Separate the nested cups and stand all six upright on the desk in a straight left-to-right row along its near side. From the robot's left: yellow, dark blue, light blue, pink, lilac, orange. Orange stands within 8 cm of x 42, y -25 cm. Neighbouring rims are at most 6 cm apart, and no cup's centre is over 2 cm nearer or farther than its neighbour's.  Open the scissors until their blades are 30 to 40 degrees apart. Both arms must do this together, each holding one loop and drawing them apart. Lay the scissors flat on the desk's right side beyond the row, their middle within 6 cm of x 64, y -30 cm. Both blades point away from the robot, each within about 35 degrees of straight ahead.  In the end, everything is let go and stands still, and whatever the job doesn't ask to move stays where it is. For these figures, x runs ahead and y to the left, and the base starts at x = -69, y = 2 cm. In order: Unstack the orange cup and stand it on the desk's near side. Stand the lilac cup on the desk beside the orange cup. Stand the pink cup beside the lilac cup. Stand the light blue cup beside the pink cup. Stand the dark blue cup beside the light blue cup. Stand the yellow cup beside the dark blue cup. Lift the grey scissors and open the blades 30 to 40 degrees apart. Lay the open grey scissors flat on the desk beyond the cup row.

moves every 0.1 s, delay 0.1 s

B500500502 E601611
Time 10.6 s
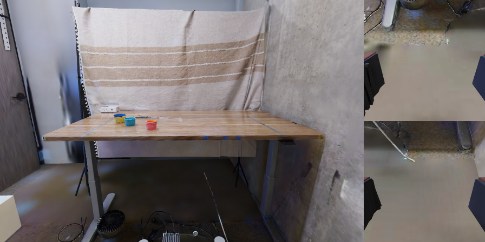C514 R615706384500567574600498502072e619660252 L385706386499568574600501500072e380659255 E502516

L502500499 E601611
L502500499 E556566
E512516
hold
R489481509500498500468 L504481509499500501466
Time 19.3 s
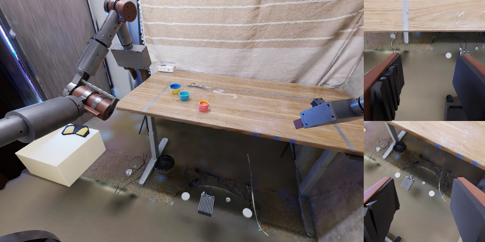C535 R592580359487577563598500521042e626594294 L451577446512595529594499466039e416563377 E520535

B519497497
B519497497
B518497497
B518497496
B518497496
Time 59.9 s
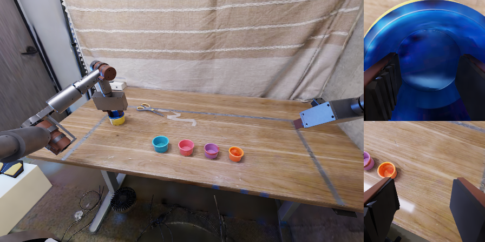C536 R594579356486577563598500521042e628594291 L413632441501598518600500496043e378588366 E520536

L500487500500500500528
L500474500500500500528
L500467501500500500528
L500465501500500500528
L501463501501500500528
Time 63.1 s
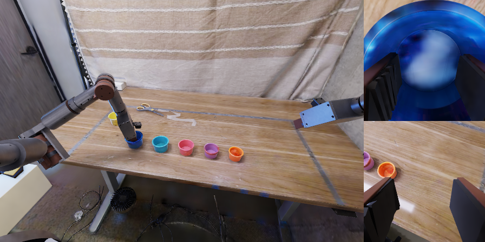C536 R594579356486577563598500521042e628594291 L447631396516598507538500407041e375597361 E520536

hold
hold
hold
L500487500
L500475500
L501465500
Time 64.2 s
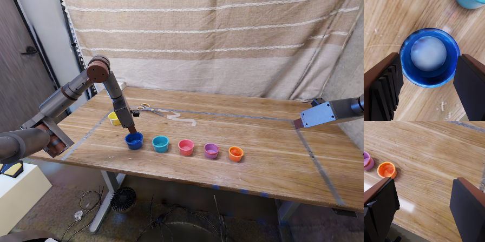C536 R594579356486577563598500521042e628594291 L447616396517598508537501407040e378589366 E520536

hold
L498499506500496500500e501498501
L493499524500486500500e501496502
L485499544499474499500e501493503
L475499558499464499500e501490503
L464500565500459500500e502489504
L455502563500457500500e501488504
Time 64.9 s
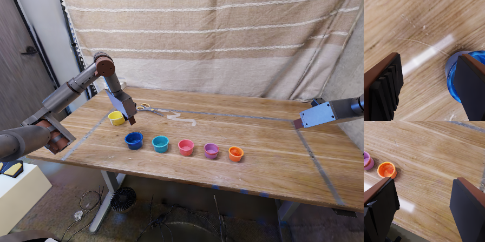C536 R594579356486577563598500521042e628594291 L438617416513598512574499433040e378586367 E520536

L451503555500459500500e501488503
L450504544499464501500e501490503
L459504531499472501500e501492502
L475503517500484501500e500495501
L491500506500495500500e499498500
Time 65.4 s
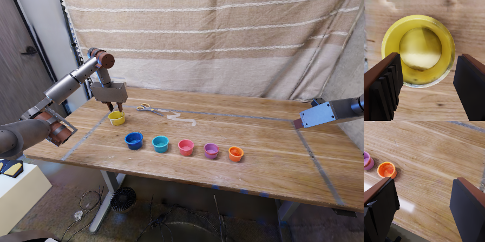C536 R594579356486577563598500521042e628594291 L415619440501599517600500492040e379581368 E520536

hold
hold
hold
hold
L500506500500500500492
L499512499500500500492
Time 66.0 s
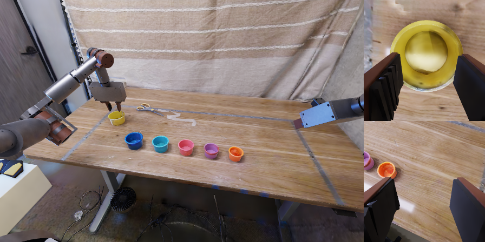C536 R594579356486577563598500521042e628594291 L414619441501598517600500495038e379581368 E520536

L498513499
L498514500
L499512500
L499512499
L500513500
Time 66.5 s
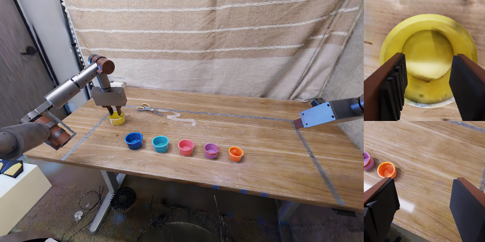C536 R594579356486577563598500521042e628594291 L413626441501599517600500495033e378584367 E520536

L500513500
L500512499
L499511499
L499509500
L500505500500500500539
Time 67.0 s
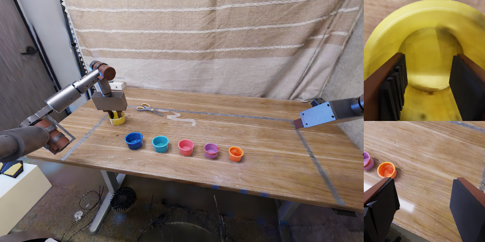C536 R594579356486577563598500521042e628594291 L413632441501599517600500495033e377587366 E520536

L500501500500500500539
L500500500500500500523
L500500500500500500522
L500499500500500500522
L500492500500500500522
L500484500500500500522
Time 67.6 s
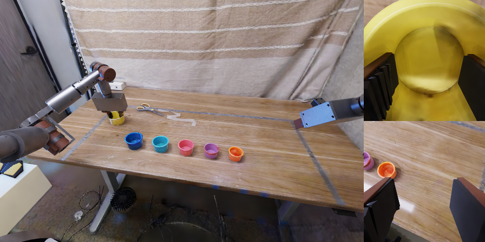C536 R594579356486577563598500521042e628594291 L412633441501598517600500495048e377587366 E520536

L500478500500500500522
L500476500500500500522
L501485501500500500522
L501496501501500500522
L500499500501500500522
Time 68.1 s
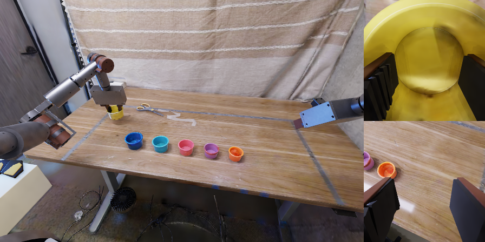C536 R594579356486577563598500521042e628594291 L413624442502598518600499495048e378584367 E520536

L499499500500500500522
L502501496499502500522e499502499
L506504485499510499522e494509495
L509507472499520498522e486518489
L509509460499526498522e481523484
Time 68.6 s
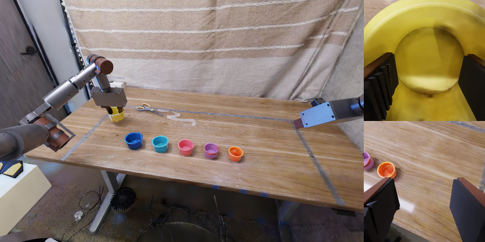C536 R594579356486577563598500521042e628594291 L415625437504598517599498483048e376587365 E520536

L507508451500530499522e478525480
L503508446500532500522e476524478
L501505446501532500522e477521477
L497503450502529501522e479517478
L496502460502522501522e483512482
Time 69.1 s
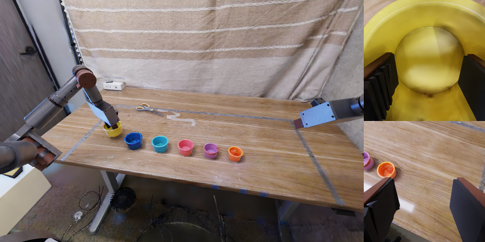C536 R594579356486577563598500521042e628594291 L418628410514598512573498431048e365598355 E520536

L496502476501513501522e490506489
L497501491500505501522e496502496
L500500498500501500523
L500500500500500500522
L500499500500500500523
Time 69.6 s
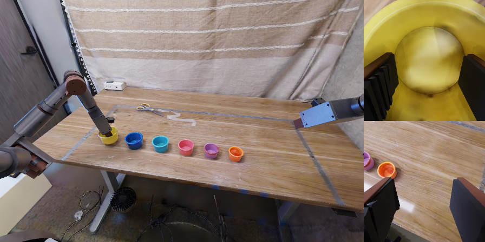C536 R594579356486577563598500521042e628594291 L417629401514598511560500420048e360602351 E520536

L500499500500500500522
L500505500500500500523
L500511499500500500523
L500508499500500500496
L500502499
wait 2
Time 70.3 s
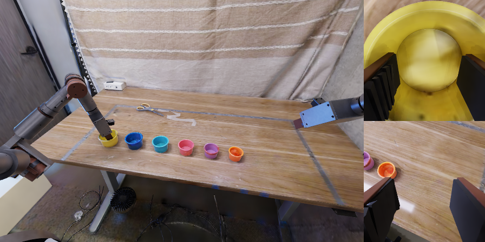C536 R594579356486577563598500521042e628594291 L416632401514598511560500420046e360603350 E520536

hold
hold
L500487500
L500474500
L501465501
L501461502
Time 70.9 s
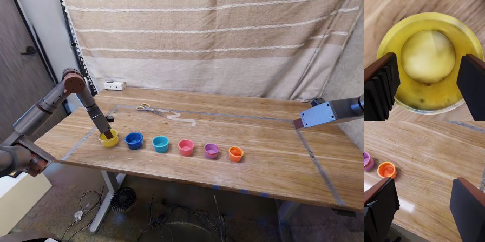C536 R594579356486577563598500521042e628594291 L417625400514598510560500420046e360600352 E520536

L500476502
L500493501
hold
hold
L501500503500498500500e502500501
L503502510500493499500e506501503
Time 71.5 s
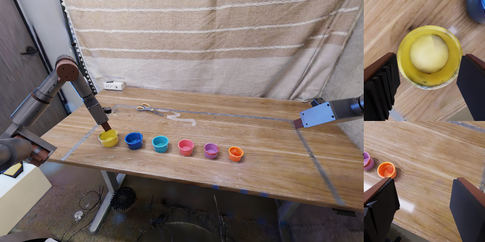C536 R594579356486577563598500521042e628594291 L417616401514598512560501420046e362595356 E520536

L506506520500486499500e511502505
L509508529500480499500e517502508
L512510536501476499500e522503510
L513512541502473499500e526503511
L513513544504470500500e530502512
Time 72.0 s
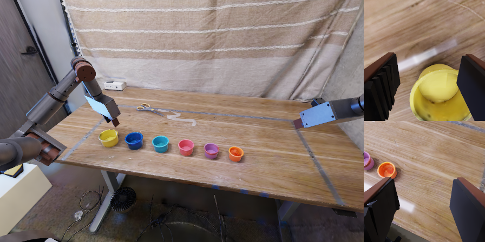C536 R594579356486577563598500521042e628594291 L420621416511598517585500447046e370596359 E520536

L513512547505468501500e533500513
L513510547506469502500e537497513
L514506546509470503500e538495513
L514502545511471504500e539493512
L513496541513473504500e539490511
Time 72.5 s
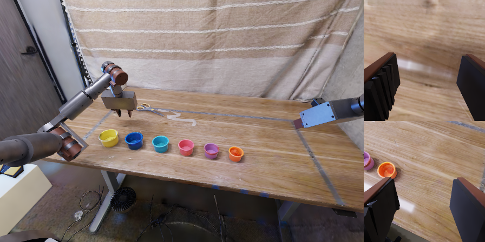C536 R594579356486577563598500521042e628594291 L427627442493595532600505505046e389595366 E520536

L514490538515476504500e538489509
L514484535516480504500e535487507
L512480530516483504500e532486506
L512478525515487504500e529487504
L511479520513490503500e524488503
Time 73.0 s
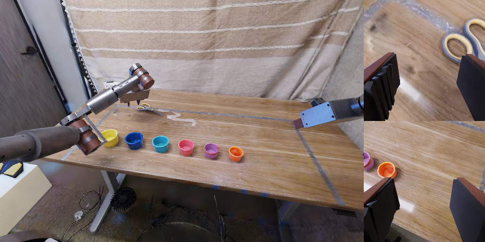C536 R594579356486577563598500521042e628594291 L433619461470581551588504547046e407589370 E520536

L509483513510493502500e517491502
L506489507505497501500e510494501
L503496503e504497500
hold
hold
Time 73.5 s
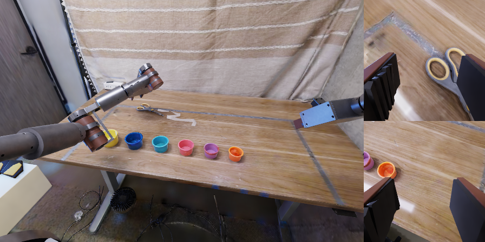C536 R594579356486577563598500521042e628594291 L436614466463573557584500555046e414586371 E520536

hold
hold
L499505501500500500475
L497511503500500500475
L497512504500501500492
L497513504
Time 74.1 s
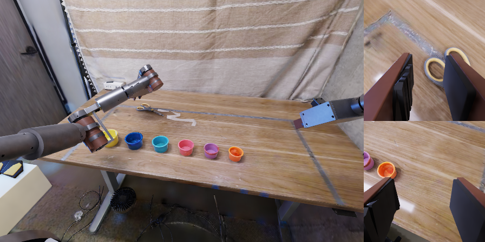C536 R594579356486577563598500521042e628594291 L436616467464573557584499554023e414586371 E520536

L497513504
L498510503
L498510503
L497512504
L497513504500501500500
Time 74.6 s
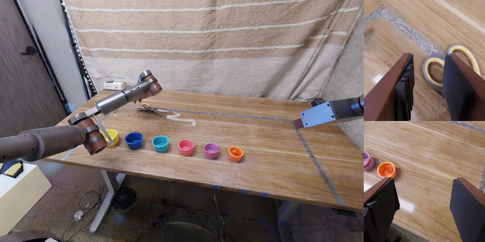C536 R594579356486577563598500521042e628594291 L435622470464573558584500553022e413589370 E520536

L497513503
L497513503
L498511503
L497510504
L497511505
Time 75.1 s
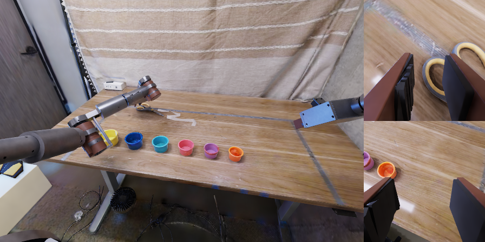C536 R594579356486577563598500521042e628594291 L433629472464573558585499553022e413591370 E520536

L497512505
L497511505
L497510504
L498507503
L499503501500500500478
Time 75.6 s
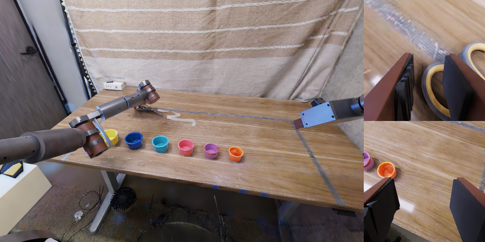C536 R594579356486577563598500521042e628594291 L432634475464573558585500553022e413591369 E520536

L500500500500500500478
L500499500500500500490
L500500500500500500490
L500500500500500500490
L500490500
L501479500
L500476501
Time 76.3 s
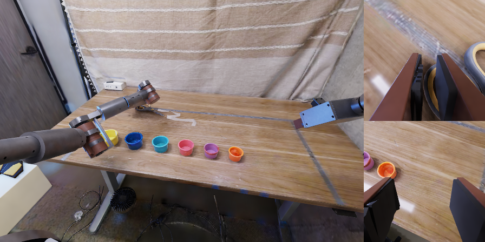C536 R594579356486577563598500521042e628594291 L432633474464573558585500553010e414591369 E520536

L500477501
L500486500
L500496500
hold
hold
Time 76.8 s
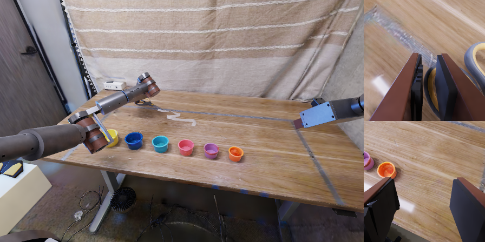C536 R594579356486577563598500521042e628594291 L432625475464573558585499553010e414587370 E520536

hold
L504500499500502500490e500501500
L515501496498506499490e500504499
L528503491495512499490e501506498
L541503486494518498490e501510496
L549501480494523497490e500514495
L555498474495527497490e500516494
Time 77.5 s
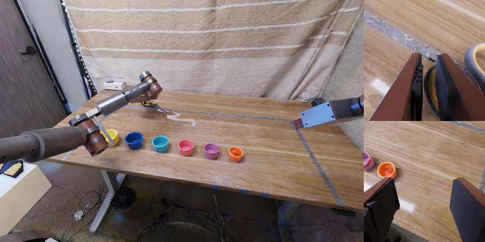C536 R594579356486577563598500521042e628594291 L446626470479578560595501532010e414590369 E520536

L558495470496529497490e501517493
L557491466497531498490e502517492
L554486462499533497490e502517492
L550482460501532497490e501518491
L543480460504530497490e501516491
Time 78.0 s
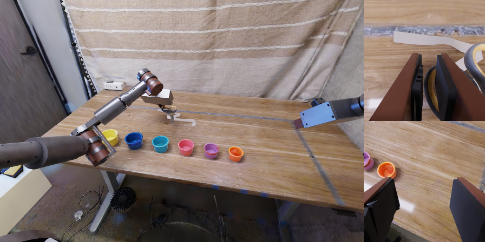C536 R594579356486577563598500521042e628594291 L477620452518581556596498473010e414600365 E520536

L536479461506528497490e500516491
L528480465506524498490e500513492
L521482470505519498490e501509494
L514486478505514498490e500507495
L508492487503508499490e500504497
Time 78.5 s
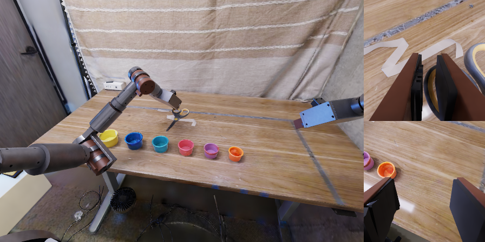C536 R594579356486577563598500521042e628594291 L493610433546574549574499433010e414607362 E520536

L503498495e501501499
hold
hold
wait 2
L501500499500501501490e501499500
L506503495499505502490e504498501
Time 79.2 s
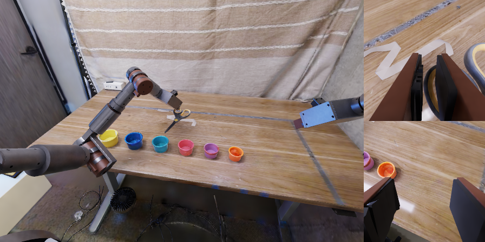C536 R594579356486577563598500521042e628594291 L495609431548573548570500429010e415608361 E520536

L513507489498510503490e508497501
L518510483497514505490e512495501
L523511478496519506490e516492502
L527510473496523506490e519490502
L530509467496526505490e520489501
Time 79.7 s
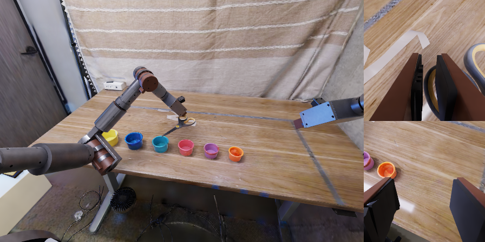C536 R594579356486577563598500521042e628594291 L504614422552580530548501413010e421605361 E520536

L531507462496528504490e522488501
L532503457496530502490e523487500
L531499454496532500490e524486500
L529495453497532499491e524485499
L526491453498532497491e523485499
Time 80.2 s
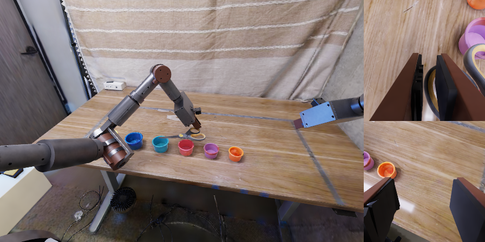C536 R594579356486577563598500521042e628594291 L520617399555583493493496400010e432599362 E520536

L523489454497531495491e521485498
L520486457497528493491e519486498
L516486461498525493491e517487498
L513486466498522493491e515488498
L510487472498518494491e513490498
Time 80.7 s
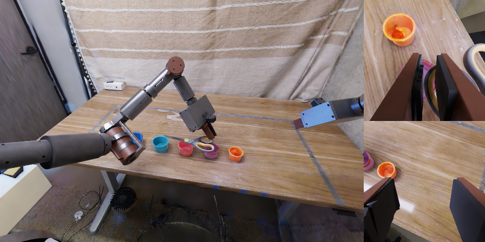C536 R594579356486577563598500521042e628594291 L531611376551576460442496419010e443592361 E520536

L506490480499512495491e509493498
L504493488499507497491e505496499
L501497496500503499491e502497500
hold
hold
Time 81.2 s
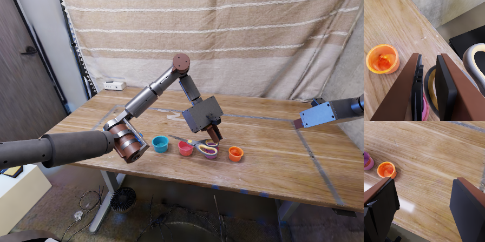C536 R594579356486577563598500521042e627594291 L534607368548572450429499429010e446589360 E520536

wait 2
R492503501500497500500e497502500
R472511504500488499500e489509499
R448521505500477499500e479516497
R427528503501469500500e471522495
R414529498503465502500e466524493
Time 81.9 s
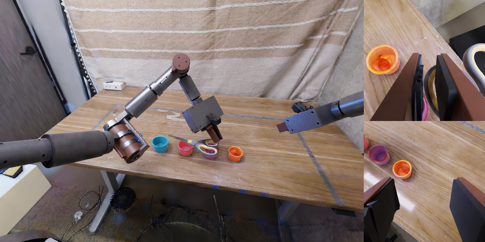C536 R578585358472576559589498545042e621598290 L534607368548572450429499430010e446589360 E520536

R408527491504465505500e464524491
R411523487505468507500e464522489
R423517484505473507500e467519489
R439510484504480507500e474514491
R464505490503489505500e485508493
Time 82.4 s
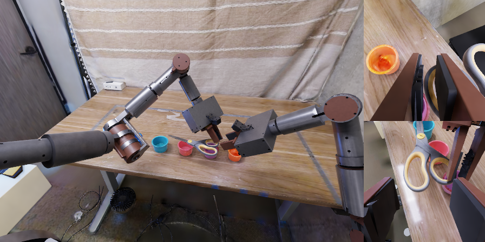C536 R533596353436566538549498587042e604609286 L534607368548572450429499430010e446589360 E520536

R487502496501496502500e494503497
R498501498
hold
hold
hold
R496504502500500500480 L500500500500500500507
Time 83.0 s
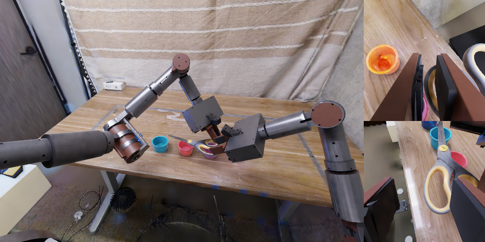C536 R526598351431564534543498590042e601611284 L534607368548572450429499430010e446589360 E520536

R493508504500500500480
R493510504500500500493
R494509504
R495508503
R495506502e505499501
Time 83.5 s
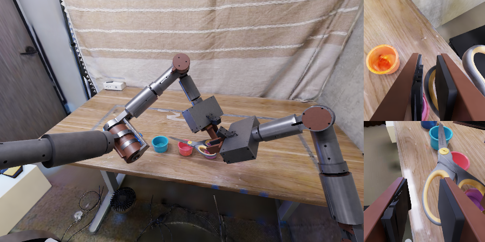C536 R523601353431563535543498590023e600613283 L534607368548572450429499430010e446589360 E520536

R496506502e507498501
R498507502
R497506501
R497506501
R498505501
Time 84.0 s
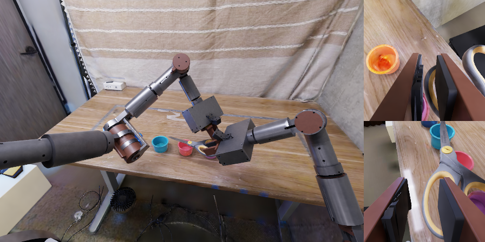C536 R521605354431563535543498590022e601613283 L534607368548572450429499430010e446589360 E520536

R498504501
R498504501
R498504500e506498501
R498503500e507498502
R499503501
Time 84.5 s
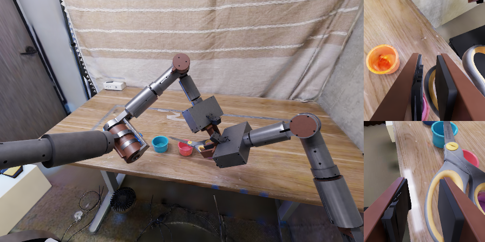C536 R519607354431563534543498590022e601614282 L534607368548572450429499430010e447589360 E520536

R499503501
R499502500
R500501500500499500478 Le504501497
R500500500500499500478 Le504501497
R500500500500500500493
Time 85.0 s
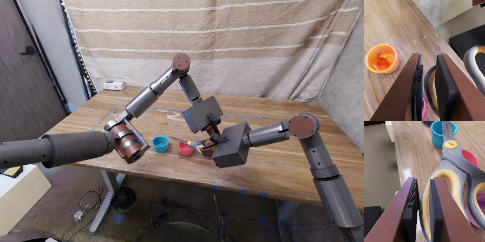C536 R519608355431563534543498590008e602614282 L534608368547573450429498430010e447589360 E520536

R500500500500500500493
R500500500500500500493
R500495500 L500495500
R500489500 L500490500
R500492500 L500493500
R500498500 L500497500
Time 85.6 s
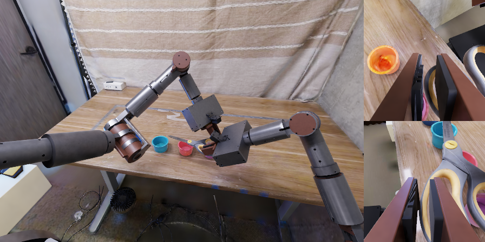C536 R519606355431564534542497591008e602613283 L534606368548572450429499430010e447588360 E520536

hold
hold
R498500499500505500493 L500500504499496500500
R496500497500509500493 L500499508499491500500
R495500495501508500493 L500499508500491500500
R495501496501507501493 L499501507500493500500
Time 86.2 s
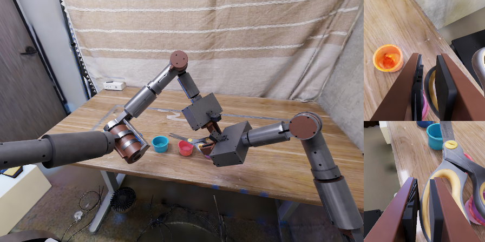C536 R518605354434563540550497587008e601614282 L534605370551572453434498425010e447590359 E520536

R495500497500507501493 L499500507499493499500
R496501497500506500493e502501499 L499499507499493499500
R496500497500505500493e504500500 L499500505500494500500
R498500499500503500493 L500500503500497500500
R498500499500503501493 L499500503500497500500
